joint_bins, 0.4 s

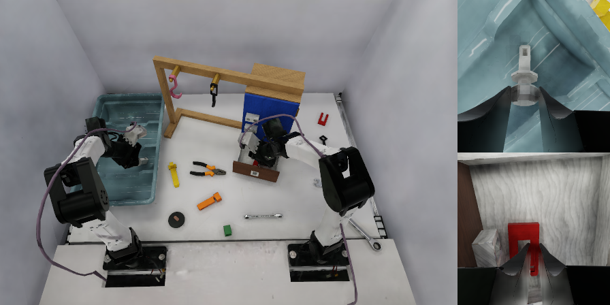R joints 22 102 62 -24 -16 -46, 348 -139 46, 28 41 -86, 93 -35 14, 10. L joints 17 97 63 -37 29 55, 347 354 73, 42 -39 -82, -67 -74 1, 33. Camera -167 10 942, 53 -2 -85, -2 -100 1

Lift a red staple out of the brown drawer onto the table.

128 120 146 100 129 126 0 128 128 128 128 128 128 135
